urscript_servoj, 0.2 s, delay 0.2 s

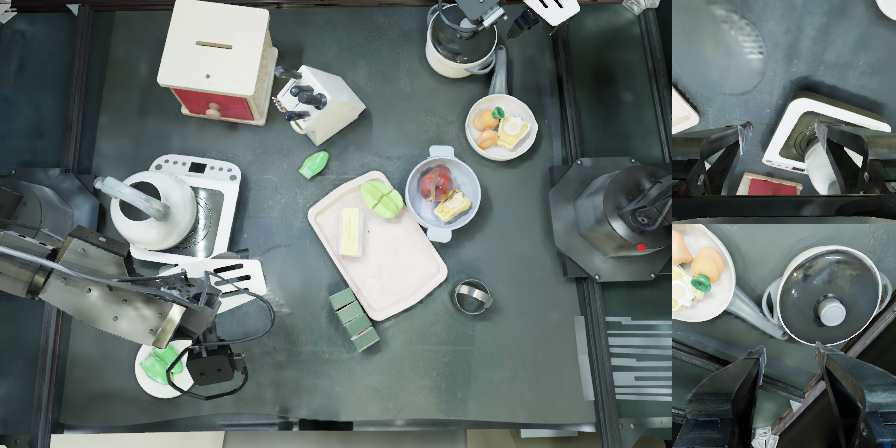R joints -55 -2 20 0 70 -85, 278 -271 140, 2 1 -100, 85 52 2, 37. L joints -23 6 21 15 71 49, -73 149 97, 28 2 -96, -19 98 -3, 56. Camera -141 -11 708, 20 -1 -98, -2 -100 1
servoj([-0.9551, -0.0394, 0.3450, 0.0046, 1.2256, -1.4825]) # right
rq_move(97) # right
servoj([-0.4088, 0.1104, 0.3713, 0.2639, 1.2393, 0.8490]) # left
rq_move(14) # left

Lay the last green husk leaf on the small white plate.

rq_move(92) # right
servoj([-0.2543, 0.1493, 0.3473, 0.3579, 1.1426, 1.1375]) # left
rq_move(12) # left
